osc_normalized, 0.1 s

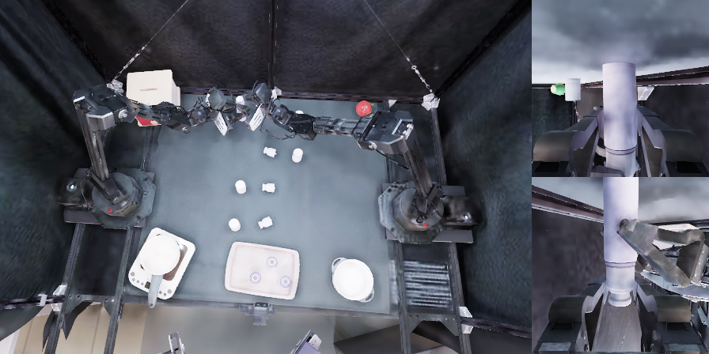R 337 106 106, 48 85 -24, -87 49 0, 23. L 335 103 51, 47 -81 -36, 87 50 1, 31. Camera -235 -12 1015, 32 1 -95, 5 -100 0

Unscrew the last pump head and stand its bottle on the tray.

[-0.009, 0.002, 0.025, 0.001, -0.001, 0.103, 1.00, -0.010, 0.000, 0.025, 0.000, -0.003, -0.098, 0.98]
